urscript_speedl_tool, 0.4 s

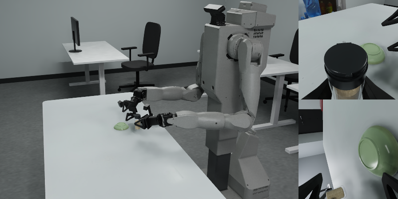R -157 820 1940, -43 43 -80, 21 90 37, 85. L -72 798 1777, -88 27 38, 40 1 92, 38. Base. Camera 894, 0 34 94, 100 0 0

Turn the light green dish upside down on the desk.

speedl(in_tool([0.007, 0.059, -0.159, -0.07, 0.02, 0.02]), a=5) # right
rq_move(11) # right
speedl(in_tool([0.000, 0.000, 0.000, 0.00, 0.00, 0.00]), a=5) # left
rq_move(180) # left
set_base([0.000, 0.000, -0.003])
